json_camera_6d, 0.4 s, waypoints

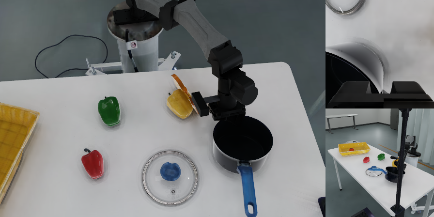R 244 48 1034, 8 79 61, -21 -58 79, 8. Camera 971, 1 -48 -87
{"arm": {"position": [0.244, 0.048, 1.034], "rotation": [-0.974, 0.189, -0.126, -0.214, -0.580, 0.786], "gripper": 0.008}}

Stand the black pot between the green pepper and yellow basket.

{"arm": {"position": [0.237, 0.006, 0.980], "rotation": [-0.975, 0.192, -0.114, -0.203, -0.545, 0.814], "gripper": 0.000}}
